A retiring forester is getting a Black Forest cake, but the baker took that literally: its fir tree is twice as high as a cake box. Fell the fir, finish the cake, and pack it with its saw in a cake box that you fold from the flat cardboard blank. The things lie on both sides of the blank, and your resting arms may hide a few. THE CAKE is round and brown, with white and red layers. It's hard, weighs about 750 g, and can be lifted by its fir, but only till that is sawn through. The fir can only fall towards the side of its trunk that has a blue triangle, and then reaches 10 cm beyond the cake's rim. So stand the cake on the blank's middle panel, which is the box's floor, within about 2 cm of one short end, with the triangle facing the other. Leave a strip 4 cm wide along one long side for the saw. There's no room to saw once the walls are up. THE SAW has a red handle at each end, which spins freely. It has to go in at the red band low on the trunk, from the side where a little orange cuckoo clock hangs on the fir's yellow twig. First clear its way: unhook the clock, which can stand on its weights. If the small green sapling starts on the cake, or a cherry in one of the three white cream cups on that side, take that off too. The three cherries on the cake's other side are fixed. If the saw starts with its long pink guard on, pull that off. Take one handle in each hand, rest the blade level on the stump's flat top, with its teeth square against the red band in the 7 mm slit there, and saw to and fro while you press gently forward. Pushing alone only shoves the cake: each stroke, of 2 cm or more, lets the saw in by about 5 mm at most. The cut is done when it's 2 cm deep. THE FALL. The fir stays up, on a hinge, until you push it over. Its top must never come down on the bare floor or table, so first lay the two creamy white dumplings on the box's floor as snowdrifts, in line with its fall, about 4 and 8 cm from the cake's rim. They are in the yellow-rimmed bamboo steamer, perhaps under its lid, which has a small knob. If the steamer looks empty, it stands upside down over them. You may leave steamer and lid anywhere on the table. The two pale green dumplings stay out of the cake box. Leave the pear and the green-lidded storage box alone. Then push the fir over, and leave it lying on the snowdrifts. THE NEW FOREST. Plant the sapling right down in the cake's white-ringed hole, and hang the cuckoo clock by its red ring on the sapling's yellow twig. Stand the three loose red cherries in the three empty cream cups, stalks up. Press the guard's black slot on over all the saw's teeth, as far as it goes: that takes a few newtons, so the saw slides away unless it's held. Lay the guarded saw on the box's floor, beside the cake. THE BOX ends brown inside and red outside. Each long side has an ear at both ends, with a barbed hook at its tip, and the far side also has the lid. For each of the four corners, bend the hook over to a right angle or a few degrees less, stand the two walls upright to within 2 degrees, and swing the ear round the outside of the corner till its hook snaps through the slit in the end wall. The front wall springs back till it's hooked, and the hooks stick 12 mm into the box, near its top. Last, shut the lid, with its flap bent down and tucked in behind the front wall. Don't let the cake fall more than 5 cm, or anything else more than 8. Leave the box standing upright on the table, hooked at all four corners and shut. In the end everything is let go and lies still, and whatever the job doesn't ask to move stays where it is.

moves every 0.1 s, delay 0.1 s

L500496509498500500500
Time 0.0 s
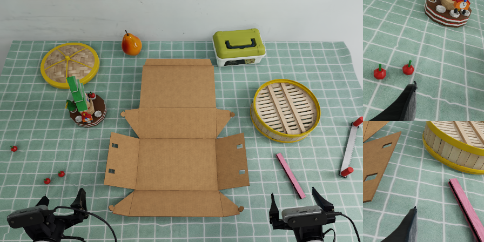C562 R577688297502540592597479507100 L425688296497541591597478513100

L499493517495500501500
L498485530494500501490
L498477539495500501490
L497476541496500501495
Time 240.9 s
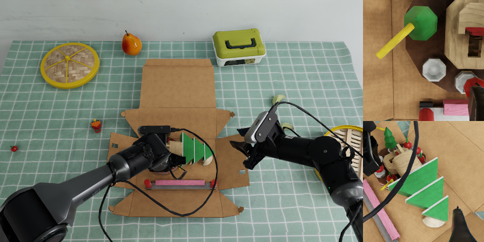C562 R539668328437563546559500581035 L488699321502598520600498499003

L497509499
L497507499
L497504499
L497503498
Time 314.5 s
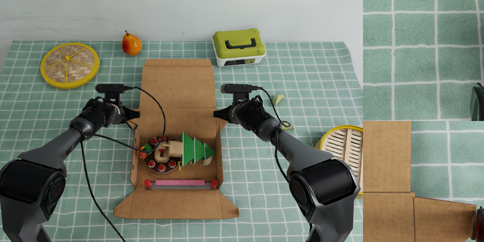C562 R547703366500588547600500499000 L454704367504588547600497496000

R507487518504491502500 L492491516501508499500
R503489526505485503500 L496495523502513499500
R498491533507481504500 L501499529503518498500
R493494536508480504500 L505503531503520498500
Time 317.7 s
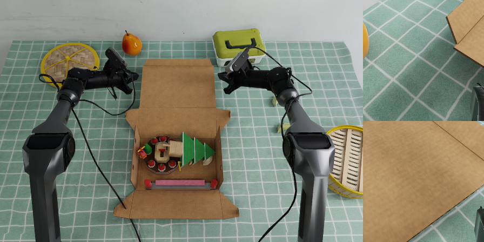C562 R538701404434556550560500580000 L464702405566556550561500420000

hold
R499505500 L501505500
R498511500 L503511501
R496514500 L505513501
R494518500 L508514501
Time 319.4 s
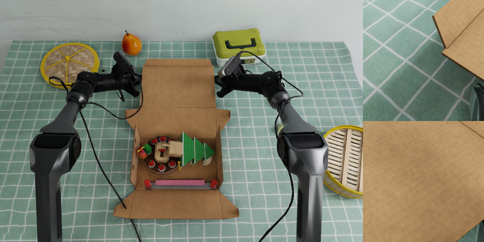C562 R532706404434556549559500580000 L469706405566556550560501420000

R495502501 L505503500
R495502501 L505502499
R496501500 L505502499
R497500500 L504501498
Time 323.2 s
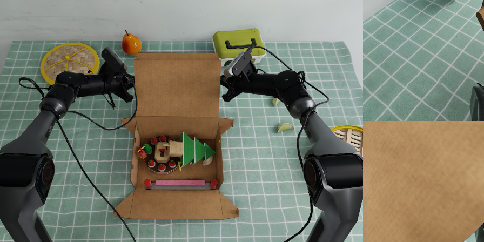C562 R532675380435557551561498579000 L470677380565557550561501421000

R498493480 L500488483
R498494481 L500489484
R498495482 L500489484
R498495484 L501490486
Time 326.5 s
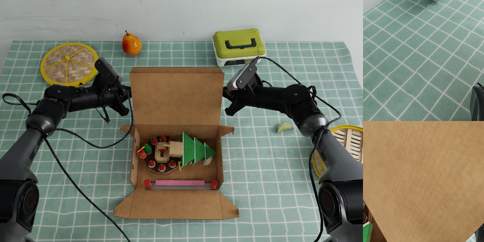C562 R532670366434556550560500580000 L469670367566556550560500420000

R532502511 L467505509499497502500
R531508511499507496500 L468515508497494505500
R528514510498510493500 L471522506495492507500
R525523507494515490500 L475535502491488511500
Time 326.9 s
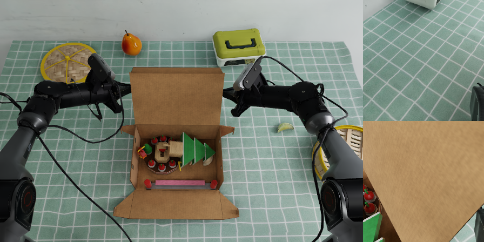C562 R533669364430557544555503583000 L467666366569554548557499418000

R525528504492518487500 L476543498488484514500
R525531502492521485500 L476549495486481516500
R525531502493522485500 L475550495487481517500
R524522506496518489500 L475540499491484514500
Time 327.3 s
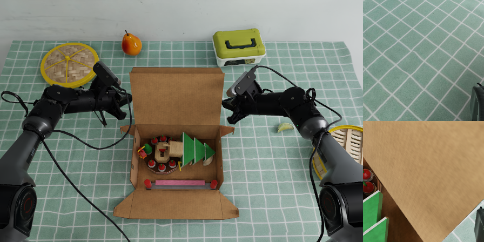C562 R535679359442570542564506577000 L466675362559566546565495424000

R524518508498517491500 L475535501493486512500
R523515509500516491500 L476532502494487511500
R523514509500516491500 L477531501495487511500
R521511510501514492500 L477529502496488511500
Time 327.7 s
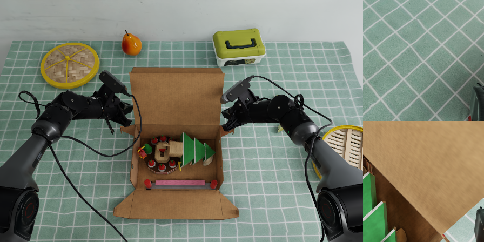C562 R536686356454579540572506569000 L465682359548576543572494431000

R520506512503512494500 L478523505498490509500
R519504513504510496500 L478520506500491508500
R519503513504510496500 L479519506500492507500
R518503513504510496500 L479520506500492508500
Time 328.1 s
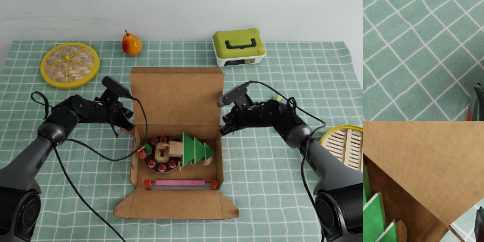C562 R537690354461584539576506564000 L464687357542581542576495435000

R518504513504510496500 L480519506500492508500
R518504514505509496500 L480519506500492508500
R517502515505509497500 L480517507501493507500
R516500515506507497500 L480514508502494506500
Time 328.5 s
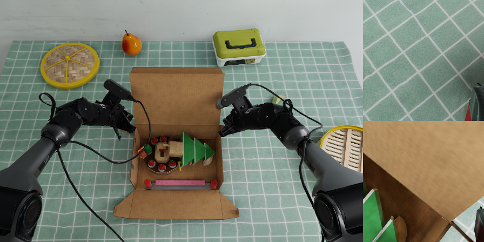C562 R538692353465585539579504561000 L464689355537583541578495438000

R516500514505506498500 L481512509502495505500
R516499514505505498500 L481511510503496505500
R515499514505505498500 L482511510503496504500
R515499514505505498500 L482511510503496505500
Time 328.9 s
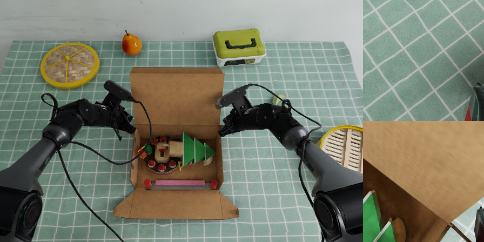C562 R538692353467586539580504560000 L464690355536584541579496439000

R512499512505504499500 L484510509502497504500
R510498511504504500500 L488508507501497503500
R506499507503503500500 L492506504
R502499504 L497503501
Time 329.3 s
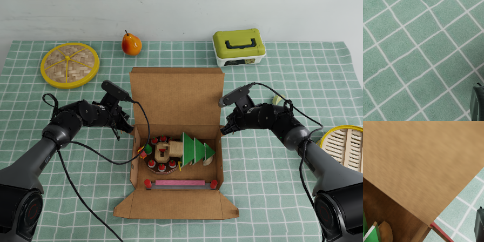C562 R541692356469585543582500557000 L460692357532584544581500441000

hold
hold
hold
hold
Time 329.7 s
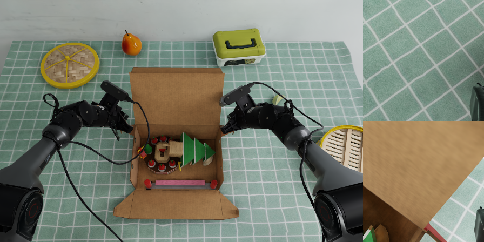C562 R541692356470584545583500557000 L460692358531584544581500441000

R500503495 L502503496
R500507491 L504507492
R501506485 L503506487
R500501483 L502501484
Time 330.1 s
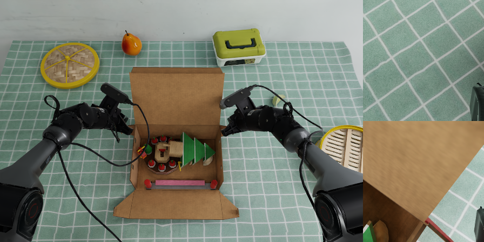C562 R542694355471585544583500556000 L459695356530585544582500442000

R499499480 L504498480
R498500478 L505498478
R496498484 L506498483
R494497487 L508496486
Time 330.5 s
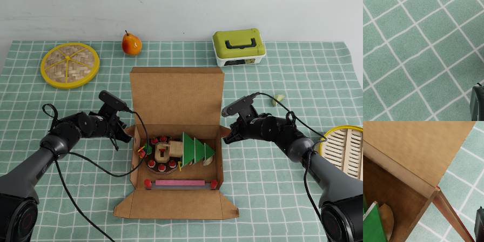C562 R543695349471585545583499555000 L458696351529585544582501443000

R493497487 L509495487501502498500
R492497486 L509495487
R493497489 L509495489
R493497490 L509495490
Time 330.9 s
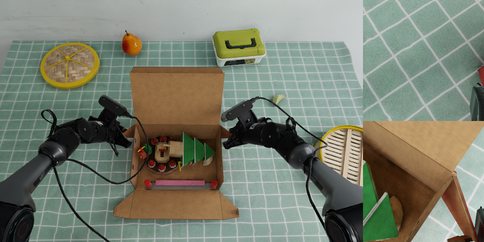C562 R542695346471584545583499555000 L459696347530585544582501443000

R493498490 L510495490
R492498489 L511496490
R492498489 L510496490
R493498492 L508496492
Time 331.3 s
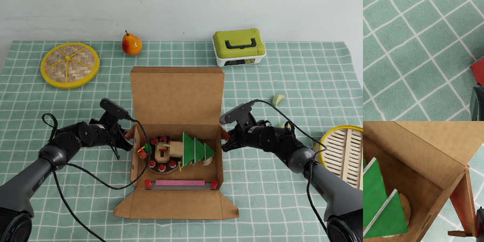C562 R541695343471584546583499555000 L460695345531584544582500442000

R495499494 L507496494
R496499495 L506497496
R496499496 L505496497
R496499496 L505497496
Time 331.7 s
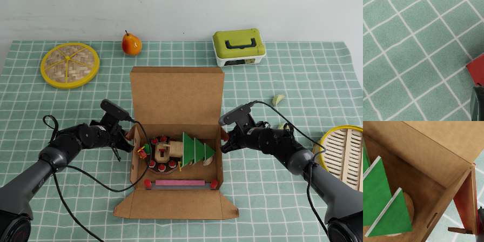C562 R540695343471584546584499555000 L461695344531584544582500443000

R496499496 L505497496
R497499496 L505497497
R498499497 L503498498
R499499498 L502499499
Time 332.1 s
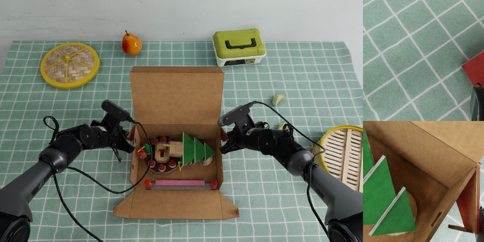C562 R540694342470584546583499556000 L462695343531584544581500442000

hold
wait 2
R498500499 L502499497
R496499499 L504499495
R494499497 L506500494
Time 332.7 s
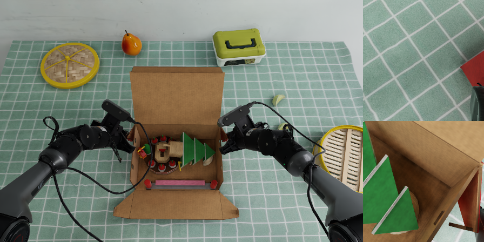C562 R539694342470584545583499556000 L462694343532584545581500442000

R493499495 L506501493
R495499496 L504501495
R494500497 L504501496
R493500497 L506501497
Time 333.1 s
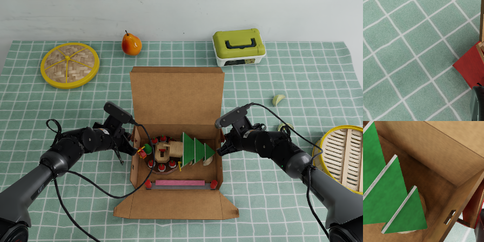C562 R537694340470584545583500556000 L464694341532584544581500442000

R494500497 L506501497
R493500498 L507501498
R491500499 L509501498
R491500500 L509501498
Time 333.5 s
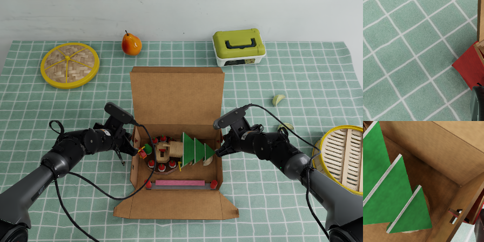C562 R537694340471585545583499555000 L464694341531584545582501442000

R491500500 L509501498
R492500500 L509501498
R492500500 L509501498
R492500499 L509501498
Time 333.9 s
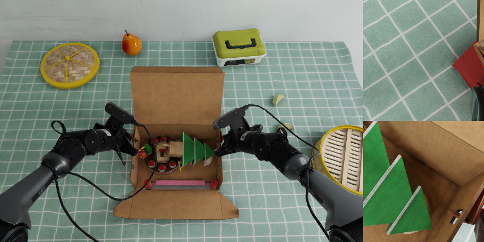C562 R537694340472585545584499554000 L464694341530584545582501443000

R492500500 L509501498
R492500500 L507501498
R494500500 L503501499
R494500500 L504501499
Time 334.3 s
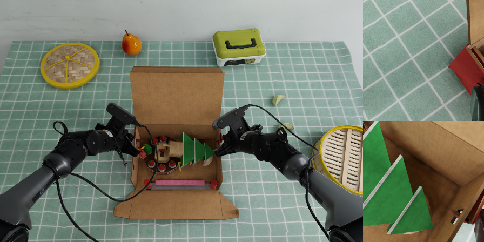C562 R536694340472585545584499555000 L465694341531584545581501442000

R494500500 L504501499
R494500500 L504501499
R494500500 L504501499
R494500500 L503501499
R494500500 L503501499
R495500500 L503501499
R498500502 L503501499
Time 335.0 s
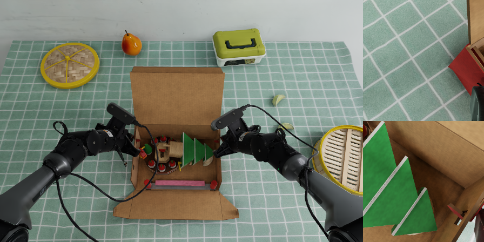C562 R535694339471585545583499556000 L466694341531584545581501442000

R498500502 L503501499
R498500501 L503501499
R498500501 L503500500
R498500502 L503501499
R498500501 L503501499
R498500501 L503501499
R498500502 L503501499
R498500502 L503500500
R498500502 L503500500
R507498502 L493498500
R516496502 L484496500
R521494500499501501500 L480495498
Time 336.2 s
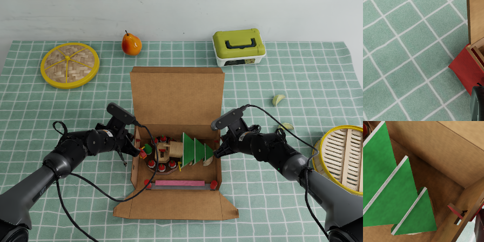C562 R535694339471584545582499557000 L465694341531584545581501441000

R524493499 L476493498
R518491492498502500500 L479493492499498501500
R512491486497502499500 L484493486498497502500
R505490476496502498500 L490491476497497503500
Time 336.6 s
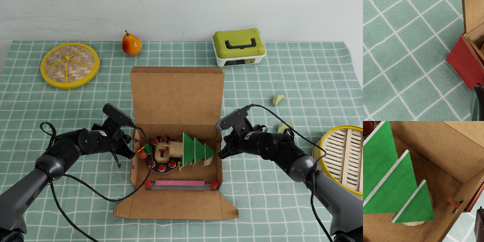C562 R537691337468584543581501558000 L464692338534584542579499439000

R501489468495503497500 L493490468497497504500
R501490469496503497500 L494491468497497504500
R503492467496504496500 L494492467497496504500
R503493465497504496500 L494493465498496504500
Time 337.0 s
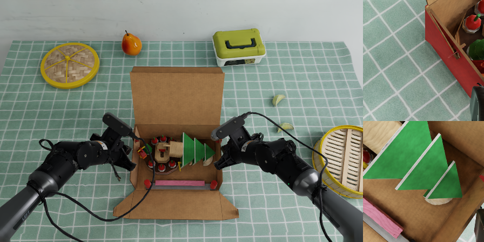C562 R533687327469587539581502559000 L465688327532586539579499439000

R503494463497505496500 L494494463498496505500
R506496475498505497500 L492496475499495504500
R507499476498505497500 L492499475499495504500
R507501471498505497500 L493500471499496504500
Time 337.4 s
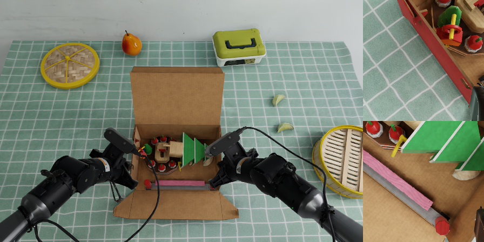C562 R530685314471588537581502559000 L467686314529588537579500439000

R506501464498505498500 L494501465499496503500
R508501476499505498500 L491500477499495503500
R508504477500504498500 L492503477499495503500
R507506473500504498500 L494505473500496503500
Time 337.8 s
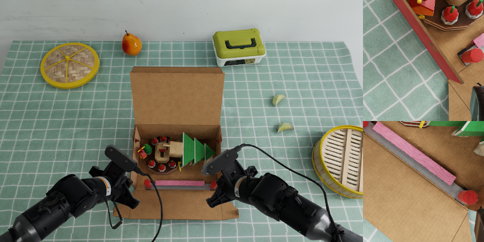C562 R528685302472590535581503559000 L468686303527590535580500439000

R506508467499504499500 L495508467499496502500
R508506479500504499500 L493506479500496502500
R508510481500504499500 L494509481500496501500
R507514478500503499500 L496513478500497501500
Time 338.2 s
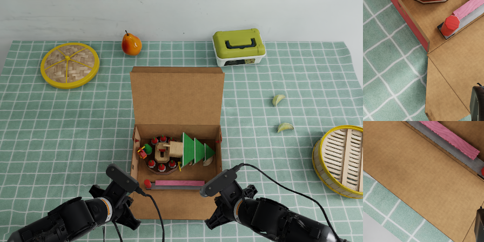C562 R527688291472590533580503560000 L469688291526591533579499439000

R507513481500504499500 L496512481500496501500
R507517484500504499500 L496516485501496501500
R506521486501504499500 L497519487501496501500
R506517493501504499500 L497515493501496500500
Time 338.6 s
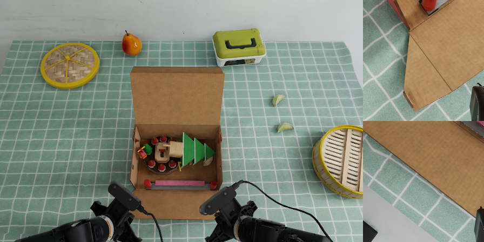C562 R527693281473591531580503560000 L470693282525592531579499438000

R504517498502505500500 L499515499502496499500
R504518501502504499500 L500516502502497499500
R505520502501504498500 L501517503502497499500
R505518503501504498500 L501516504502498500500
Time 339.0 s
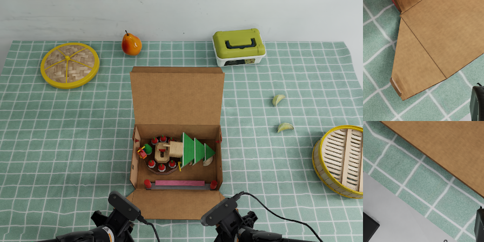C562 R528698277473591532581503559000 L470698278525592531580498440000

R504513504501503498500 L500511505
R504511505501503498500 L500509506
R504510506501503499500 L499509506
R505510507501503498500 L499509507
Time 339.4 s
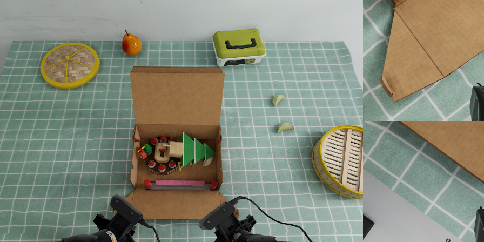C562 R528703276475592532581502559000 L470702277525592531580499440000

R505510507501503498500 L499509507
R505510507501503498500 L499509507
R505510506501503498500 L499509506
R505507507501503499500 L498506507
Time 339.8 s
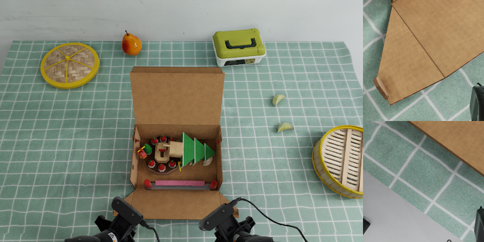C562 R528705276477592531581501558000 L470705277525592531580499440000

R505504507502503499500 L498503507
R504502508502503499500 L498501507
R504502508502503499500 L498501507
R505502508501503498500 L498501507
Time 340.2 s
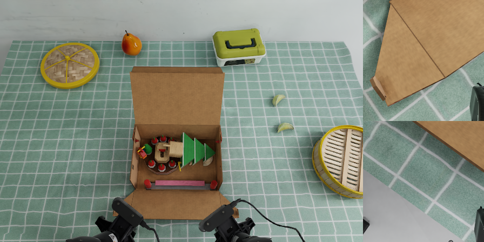C562 R528706275476592532582501558000 L470706276525591531580499440000

R505502508501502498500 L498501508
R504502507 L499501506
R503501505 L499501504
R502501503 L499500502
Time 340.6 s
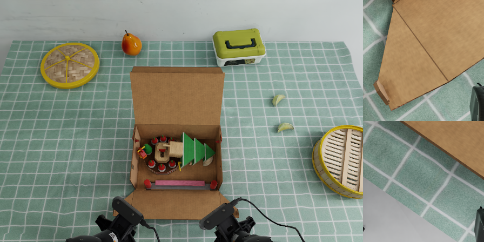C562 R529707277478592533583500556000 L470706278525591533580499440000

hold
hold
hold
hold
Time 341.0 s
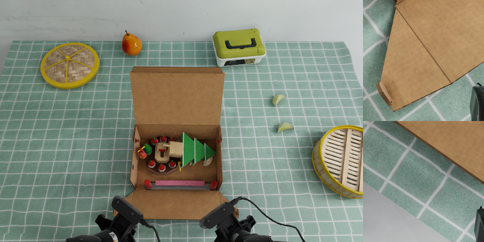C562 R529707277479592533583499556000 L470706278525591533580500440000

R500504505 L499505506
R501508511500501501500 L498509512
R500506512 L498509513
R499502510 L499506512
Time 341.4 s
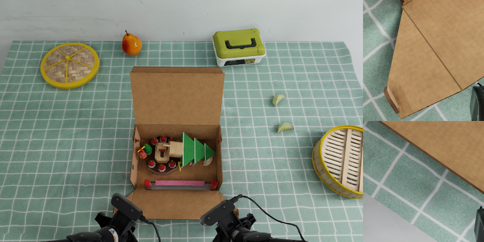C562 R530708279479592533583499556000 L469708280524591533582499442000

R498491509 L500495510
R499483510 L500485510
R498476513 L501478512
R498472515 L501474515
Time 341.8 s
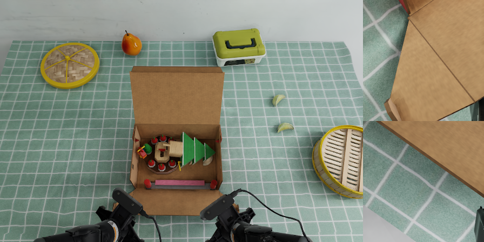C562 R530707283478592533582499557000 L469707284524591533580500440000

R498472518 L501473518
R499473519 L500474519
R499476522 L501476521
R499478523 L501478523
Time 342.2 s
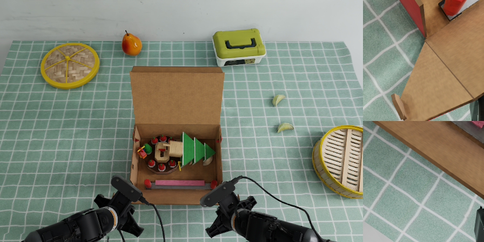C562 R530700289479592533583499556000 L469700290523592532581501441000

R498481525 L502481525500500499500
R498484526501501501500 L502485526
R498488524 L502490524
R498491521 L502492522
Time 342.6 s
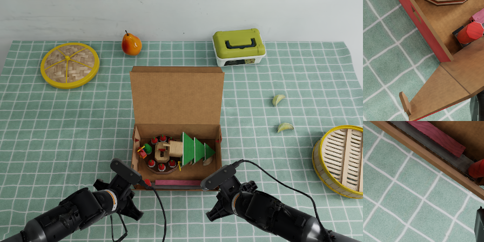C562 R530694298479592533583499556000 L469695299523592533581501441000

R504495514 L496495515
R511497508 L489497509501500499500
R516499504 L484499505
R519499502 L481500503
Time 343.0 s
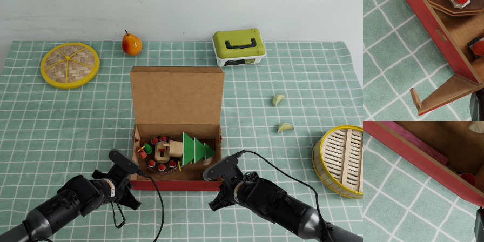C562 R533694302480592533583498556000 L466695304522592532581501441000

R519498502 L480499503
R518498502501500503500 L481498503
R512497506501500503500 L487498506
R507496509501500503500 L493497509
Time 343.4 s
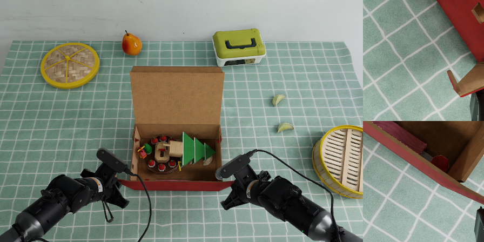C562 R541695303481593532583498556000 L458696305522592532581501442000

R500495513502500503500 L500496513
R495495515502500503500 L504496515
R492494516502501503500 L507495516
R492493514502501503500 L507495515
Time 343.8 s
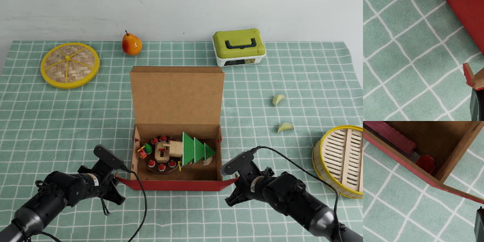C562 R543696305481593531583498556000 L457696307522593531581500441000

R491493513502501504500 L507494514
R491493513502501504500 L508494513503500498500
R490493513502501504500 L509494513503500498500
R489493513502501503500 L510493513503500498500
